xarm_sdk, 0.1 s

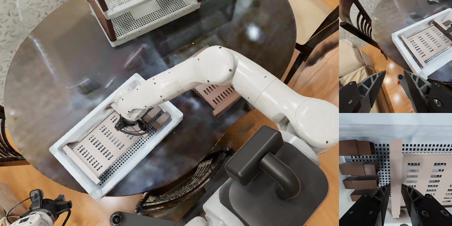R 489 36 63, 17 1 -98, -3 100 1, 22. L 413 416 176, 45 -24 -86, -47 -88 0, 43. Camera 72 218 1209, 27 -26 -93, -70 -72 0
right.set_servo_cartesian([489.0, 36.2, 63.0, 179.7, 9.9, -178.2])
right.set_gripper_position(235)
left.set_servo_cartesian([413.3, 416.3, 175.6, -179.9, -30.3, -28.2])
left.set_gripper_position(462)

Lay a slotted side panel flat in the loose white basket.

right.set_servo_cartesian([486.8, 38.3, 48.0, 179.5, 9.7, -178.1])
right.set_gripper_position(0)
left.set_servo_cartesian([413.3, 416.1, 175.5, -179.9, -30.3, -28.2])
left.set_gripper_position(472)
